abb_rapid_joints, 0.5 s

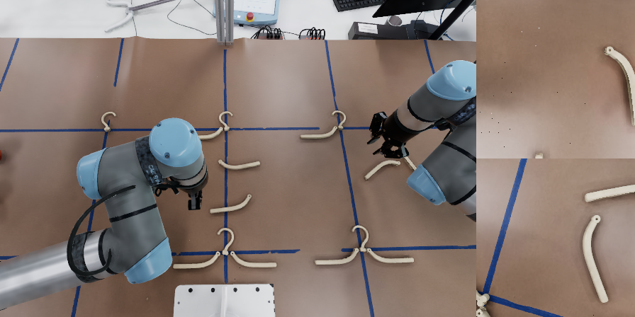R joints 53 -82 105 -83 123 121, 478 -447 111, 0 0 -100, -96 -27 0, 32. L joints -26 -131 -102 -80 -108 196, 362 64 115, 0 1 -100, 100 3 0, 32. Camera 190 -22 798, 36 -3 -93, -3 -100 2
T_ROB_R: MoveAbsJ [52.6,-81.6,105.3,-83.2,123.0,120.7], vmax, fine, tool0;
T_ROB_R: g_MoveTo 31.9;
T_ROB_L: MoveAbsJ [-25.8,-131.3,-102.3,-79.6,-108.0,195.7], vmax, fine, tool0;
T_ROB_L: g_MoveTo 32.2;

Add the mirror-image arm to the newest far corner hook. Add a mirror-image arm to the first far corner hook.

T_ROB_R: MoveAbsJ [51.5,-84.0,103.6,-78.5,122.3,118.1], vmax, fine, tool0;
T_ROB_R: g_MoveTo 31.7;
T_ROB_L: MoveAbsJ [-26.5,-135.7,-94.4,-82.9,-108.4,194.9], vmax, fine, tool0;
T_ROB_L: g_MoveTo 31.7;
